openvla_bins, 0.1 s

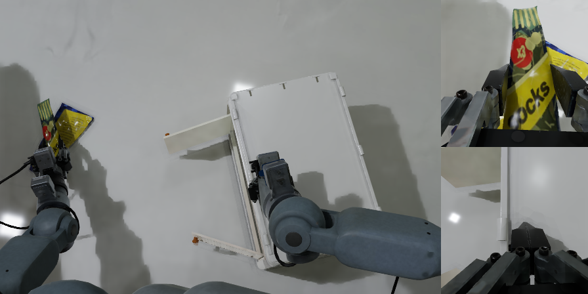R 88 56 1202, -13 -25 96, 96 -26 7, 0. L -441 -18 1435, -23 -69 69, 96 -26 6, 40. Camera 1463, 0 -24 -97

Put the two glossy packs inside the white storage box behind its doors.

128 128 128 128 128 128 0 128 128 128 128 128 128 0
